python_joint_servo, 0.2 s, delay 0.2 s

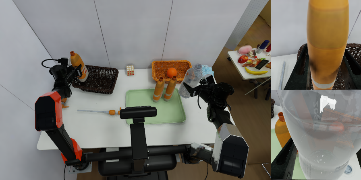R joints -16 71 -38 -22 41 -7, 312 -307 256, 89 42 -17, 42 -91 0, 73. L joints 7 104 -64 -31 -18 1, 499 344 225, 96 -17 -21, -17 -99 2, 37. Camera -131 -7 863, 56 0 -83, -4 -100 -2
right.servo_j([-0.275, 1.236, -0.668, -0.384, 0.716, -0.129])
right.gripper.move(0.073)
left.servo_j([0.127, 1.810, -1.123, -0.548, -0.318, 0.026])
left.gripper.move(0.037)

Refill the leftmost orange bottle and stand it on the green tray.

right.gripper.move(0.033)
left.servo_j([0.130, 1.783, -1.204, -0.473, -0.319, 0.030])
left.gripper.move(0.000)
